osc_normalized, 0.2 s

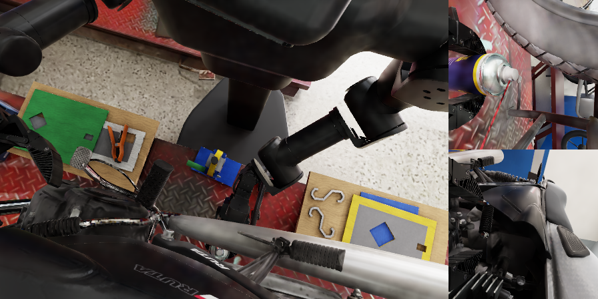R 333 -223 554, 52 84 15, 82 -54 17, 77. L 395 63 86, 93 -8 -37, -8 -100 0, 56. Camera 246 31 926, -16 -5 -99, -30 95 0

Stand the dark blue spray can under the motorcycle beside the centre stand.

[0.030, 0.040, 0.005, 0.000, 0.000, 0.000, -0.43, -0.003, 0.000, -0.008, 0.002, 0.013, -0.001, -0.56]
